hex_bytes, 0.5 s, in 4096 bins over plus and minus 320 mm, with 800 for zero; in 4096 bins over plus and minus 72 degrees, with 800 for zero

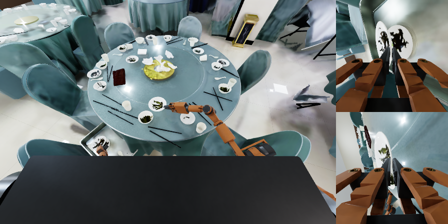R -10 723 505, -75 52 41, 47 85 -24, 4. L -582 1028 286, -52 72 46, 53 70 -48, 5. Base. Camera 823, 1 84 54, 100 -1 0

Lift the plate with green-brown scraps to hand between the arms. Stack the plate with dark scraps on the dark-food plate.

7DD7BC8698007EA7F3FFF7F182D8357FC7FB7FCFFF800800800
